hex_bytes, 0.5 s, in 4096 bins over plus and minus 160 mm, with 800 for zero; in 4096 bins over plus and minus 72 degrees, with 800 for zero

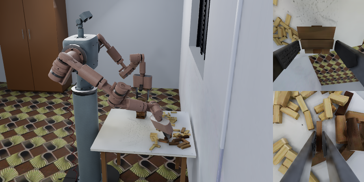R 214 925 1621, 36 87 34, 69 0 -72, 12. L 48 777 1978, 1 100 0, -94 0 34, 82. Camera 946, 0 34 94, 100 0 0

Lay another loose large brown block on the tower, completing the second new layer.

9DF73251B83780287BFFF91D6D66087FE8617B7000
